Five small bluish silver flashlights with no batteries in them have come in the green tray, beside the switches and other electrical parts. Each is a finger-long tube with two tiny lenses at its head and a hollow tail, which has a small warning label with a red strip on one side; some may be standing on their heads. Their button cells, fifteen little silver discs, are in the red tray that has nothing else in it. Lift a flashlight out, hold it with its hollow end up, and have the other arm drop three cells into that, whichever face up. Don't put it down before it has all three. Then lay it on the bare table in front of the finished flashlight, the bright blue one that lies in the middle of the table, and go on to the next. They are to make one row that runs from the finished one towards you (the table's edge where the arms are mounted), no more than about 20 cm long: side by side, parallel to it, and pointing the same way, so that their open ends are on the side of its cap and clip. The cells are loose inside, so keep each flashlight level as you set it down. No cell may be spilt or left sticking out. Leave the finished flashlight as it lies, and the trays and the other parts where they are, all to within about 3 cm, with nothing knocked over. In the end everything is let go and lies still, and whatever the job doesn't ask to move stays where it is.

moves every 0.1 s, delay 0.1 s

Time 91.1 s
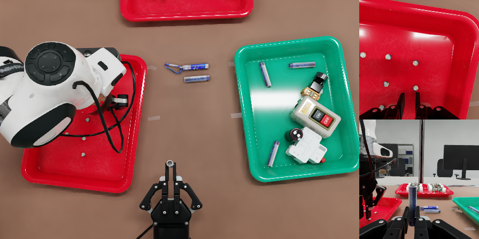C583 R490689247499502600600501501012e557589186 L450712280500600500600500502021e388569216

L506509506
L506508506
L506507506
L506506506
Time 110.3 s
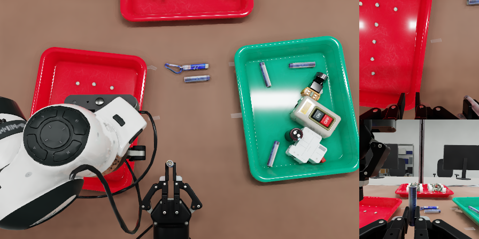C583 R490689247499502600600501501012e557589186 L459689251500600499600500501020e384553192

L427546501
L444543500
L465537498502502500500
L480534498502503501500
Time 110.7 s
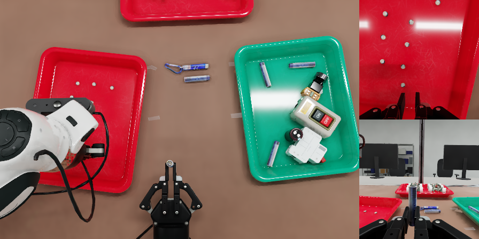C583 R490689247499502600600501501012e557589186 L439703252501600499600499503020e381554195

L489527498501503501500
L493522498
L495515499
L497510500
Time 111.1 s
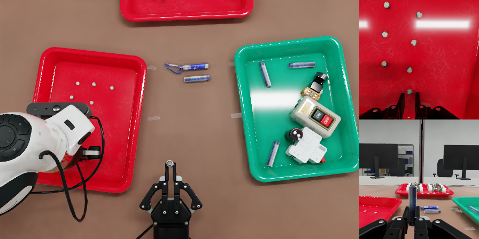C583 R490689247499502600600501501012e557589186 L436712252500600498600500501020e382557201

L498507501
L498505501503501501500
L498503501
L498502501
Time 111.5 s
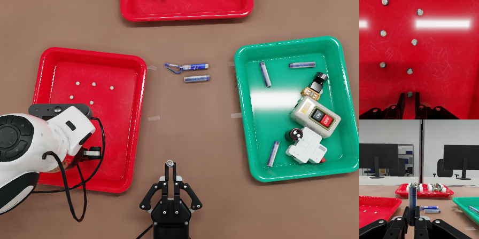C583 R490689247499502600600501501012e557589186 L435714252500600498600500500020e383558203

L498501500
L498501501
L498501500
L498501499
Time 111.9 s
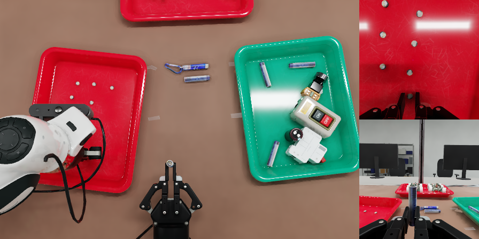C583 R490689247499502600600501501012e557589186 L435714252500600500600500500020e383558203

L498500498
L498500498
L498500498
L498500498
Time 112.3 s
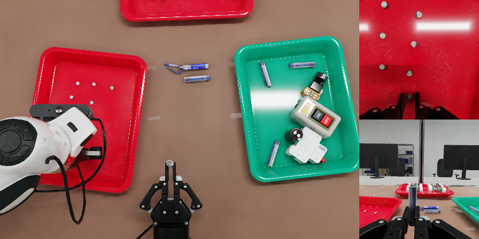C583 R490689247499502600600501501012e557589186 L435714252500600501600500500020e384558203

L498500498
L498499498
L499499499
hold
L499498500
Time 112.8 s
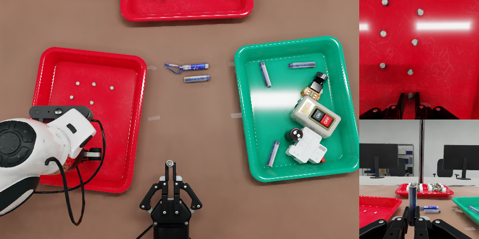C583 R490689247499502600600501501012e557589186 L435715252500600500600500500020e384558203

L499498500
L499498500
L499498500
L499498500
L499498500
L499498500
L499498500
L499498500
L499498500
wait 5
